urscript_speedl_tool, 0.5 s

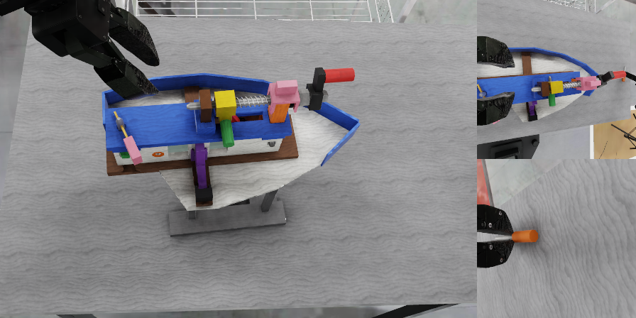R 588 852 410, 9 90 42, -98 0 22, 6. L -63 533 345, 48 88 3, 5 1 -100, 36. Camera 867, 8 91 40, 100 -8 0

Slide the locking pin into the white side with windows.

speedl(in_tool([-0.010, -0.001, -0.021, -0.01, 0.00, -0.01]), a=5) # right
rq_move(255) # right
speedl(in_tool([0.000, 0.000, 0.000, 0.00, 0.00, 0.00]), a=5) # left
rq_move(164) # left
